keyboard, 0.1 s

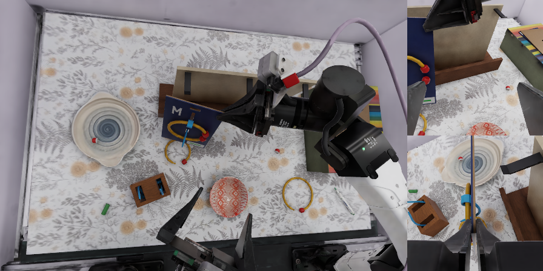R 122 426 99, -93 33 17, 26 26 93, 4. L 109 384 -77, 45 -2 89, 87 -22 -45, 93. Camera 702, 19 97 12, 98 -19 0

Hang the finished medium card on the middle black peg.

R> d14 x4
